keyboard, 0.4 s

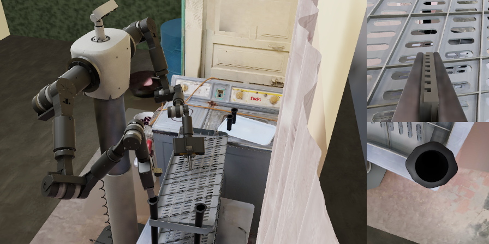R -126 1017 1051, 12 99 1, 16 -1 -99, 79. L 31 1161 1324, 6 58 -81, -100 0 -7, 0. Camera 1715, 0 56 83, 100 0 0

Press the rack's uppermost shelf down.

L> f7 w2
